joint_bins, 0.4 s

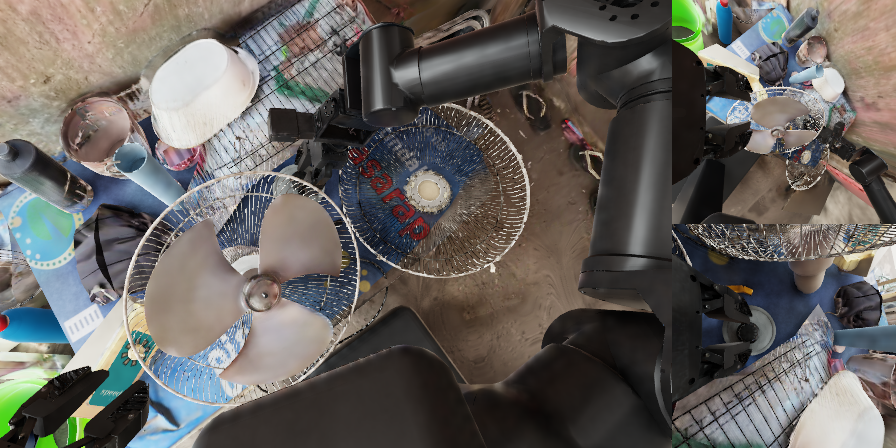R joints -105 -50 127 -104 -77 33 12, 468 -170 59, 19 39 -90, 89 -45 0, 34. L joints 58 81 96 -145 132 75 13, 262 202 314, 35 -48 -80, -75 -66 7, 39. Camera 157 -37 793, 24 -17 -95, -57 -82 1

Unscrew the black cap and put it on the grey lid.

131 128 129 129 130 125 128 67 128 128 128 128 128 128 128 123
